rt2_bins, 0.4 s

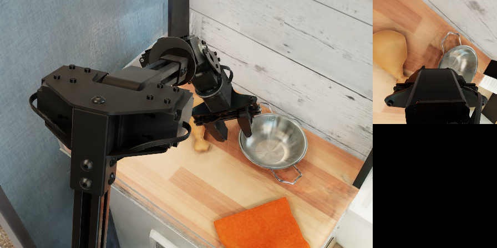R 369 101 40, 24 -35 -91, 50 -76 42, 31. Camera -2 -120 614, 46 39 -80, 64 -77 0

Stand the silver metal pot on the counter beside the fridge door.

0 129 128 120 127 127 130 255
